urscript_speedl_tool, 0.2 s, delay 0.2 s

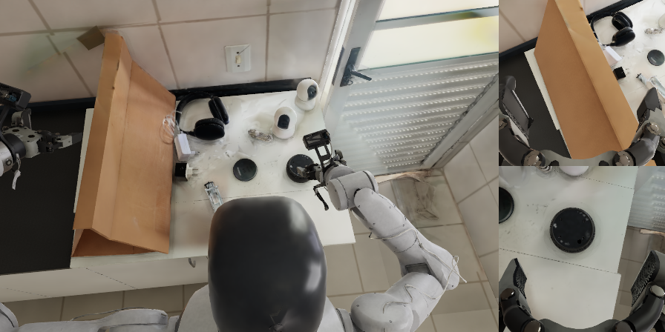R 188 951 475, -18 72 67, 95 -5 31, 121. L -455 676 437, 29 56 78, 94 0 -35, 121. Camera 1107, -2 90 44, 100 2 0

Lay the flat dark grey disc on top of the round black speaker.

speedl(in_tool([0.021, -0.074, 0.042, 0.06, -0.17, -0.10]), a=5) # right
rq_move(0) # right
speedl(in_tool([0.000, 0.000, 0.000, 0.00, 0.00, 0.00]), a=5) # left
rq_move(0) # left
